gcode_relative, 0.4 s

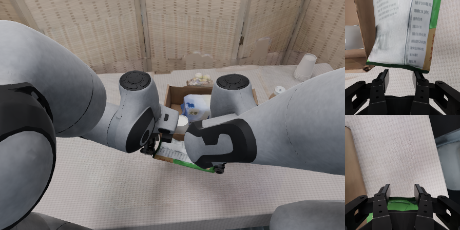R 276 -106 131, -3 -3 -100, -95 31 2, 40. L 362 98 135, 15 -4 -99, -95 29 -16, 40. Camera -112 44 825, 65 -2 -76, -7 -100 -3

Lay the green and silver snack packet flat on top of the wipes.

T1 G91 G1 X44.7 Y-22.9 Z21.1 A0.0 B0.0 C1.8 S40.2
T2 G91 G1 X37.1 Y-21.9 Z21.6 A0.0 B-0.2 C1.8 S39.6
